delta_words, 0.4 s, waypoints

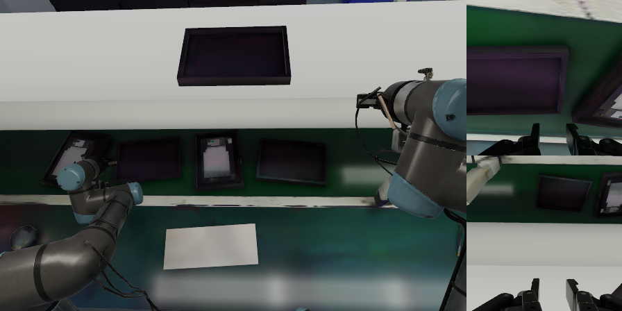R 291 532 476, 2 70 71, -100 0 3, 34. L -558 1043 654, -6 74 67, -100 -1 -9, 34. Camera 1223, -4 84 53, 100 5 0

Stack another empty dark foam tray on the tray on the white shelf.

R right 6 down 2 near 7 tipaway 0 close 1 L left 44 down 56 away 55 tipaway 2 ccw 1 close 1
